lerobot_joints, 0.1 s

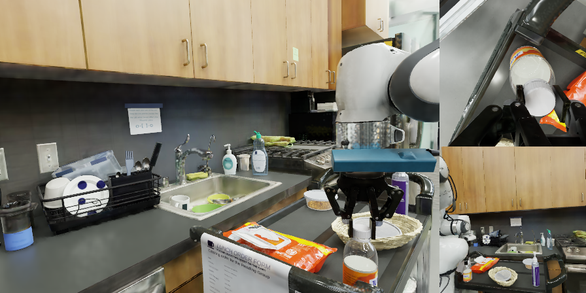R joints 36 -32 4 -169 1 138 80, 241 201 137, 0 0 -100, 65 76 0, 34. Camera -110 636 377, 92 -39 -12, -39 -92 -6
{"j1.pos": 36.5, "j2.pos": -32.3, "j3.pos": 4.1, "j4.pos": -169.2, "j5.pos": 1.2, "j6.pos": 137.6, "j7.pos": 79.8, "grip.pos": 39}

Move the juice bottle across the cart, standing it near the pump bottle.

{"j1.pos": 36.7, "j2.pos": -32.5, "j3.pos": 4.1, "j4.pos": -168.9, "j5.pos": 1.2, "j6.pos": 137.1, "j7.pos": 79.9, "grip.pos": 0}
